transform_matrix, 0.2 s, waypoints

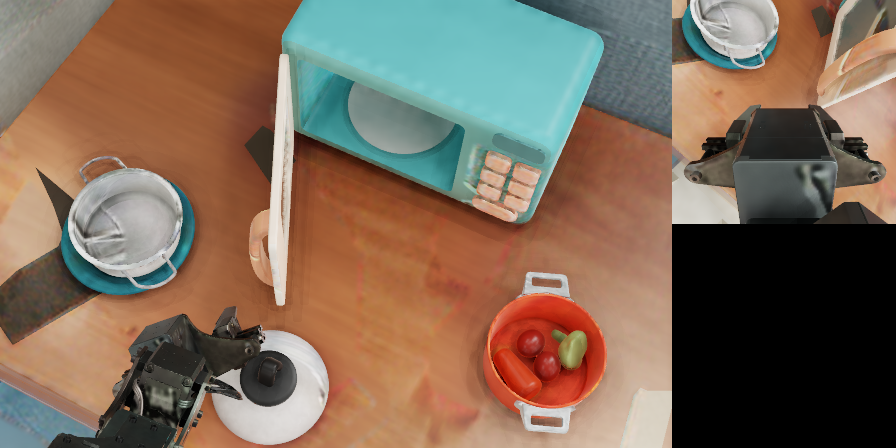R 236 83 61, 60 21 -77, 65 -70 31, 37. Camera 82 -108 768, 36 20 -91, 49 -87 0
matrix: 0.473 0.650 0.595 0.236 0.686 -0.695 0.214 0.083 0.553 0.307 -0.775 0.061; gripper: 0.037

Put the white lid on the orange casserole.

matrix: 0.707 0.528 0.471 0.239 0.520 -0.839 0.160 0.067 0.480 0.131 -0.868 0.066; gripper: 0.033
